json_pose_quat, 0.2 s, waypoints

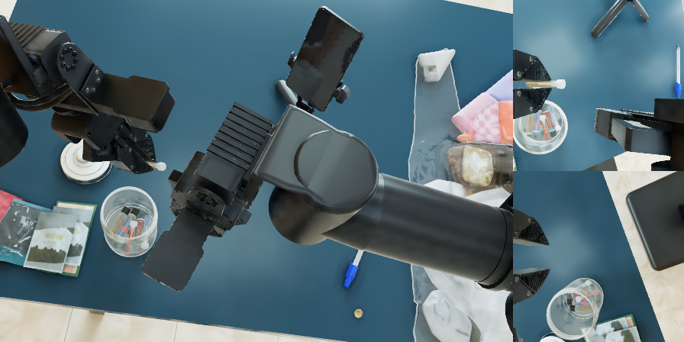R 368 -10 147, 8 8 -99, 35 93 10, 28. L 438 79 156, 1 -42 -91, -97 23 -12, 7. Camera 123 -1 868, 41 -10 -90, 10 -98 16
{"right": {"position": [0.368, -0.010, 0.147], "rotation": [0.032, 0.177, 0.983, 0.046], "gripper": 0.028}, "left": {"position": [0.438, 0.079, 0.156], "rotation": [0.126, 0.595, -0.775, 0.172], "gripper": 0.007}}

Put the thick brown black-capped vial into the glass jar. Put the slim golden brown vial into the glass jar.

{"right": {"position": [0.362, -0.106, 0.137], "rotation": [0.035, 0.183, 0.982, 0.040], "gripper": 0.029}, "left": {"position": [0.386, 0.096, 0.140], "rotation": [0.015, 0.568, -0.816, 0.103], "gripper": 0.000}}
